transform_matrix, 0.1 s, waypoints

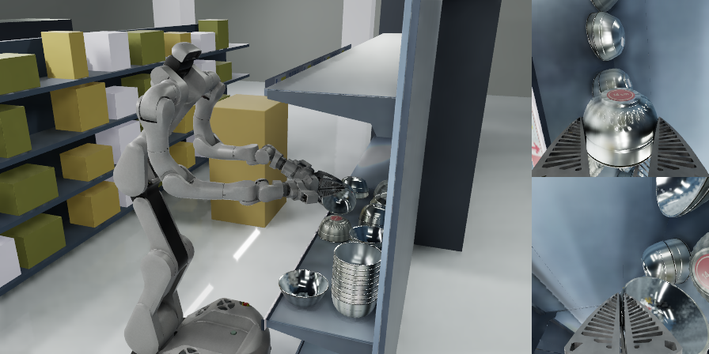R 614 151 189, 77 64 -9, -13 2 -99, 4. L 576 189 139, 91 -5 -41, 40 -10 91, 117. Base. Camera 945 -1666 898, -32 88 -34, 94 34 0
right matrix: 0.628 -0.129 0.767 0.614 -0.772 0.021 0.636 0.151 -0.098 -0.991 -0.086 0.189; gripper: 0.004
left matrix: 0.086 0.404 0.911 0.576 0.993 -0.104 -0.048 0.189 0.075 0.909 -0.410 0.139; gripper: 0.117
base: 0.000 0.000 0.000

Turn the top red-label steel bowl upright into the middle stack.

right matrix: 0.641 -0.076 0.764 0.611 -0.764 -0.165 0.624 0.159 0.079 -0.983 -0.164 0.218; gripper: 0.000
left matrix: 0.078 0.352 0.933 0.575 0.991 0.072 -0.110 0.186 -0.106 0.933 -0.344 0.160; gripper: 0.096
base: -0.001 -0.001 0.000
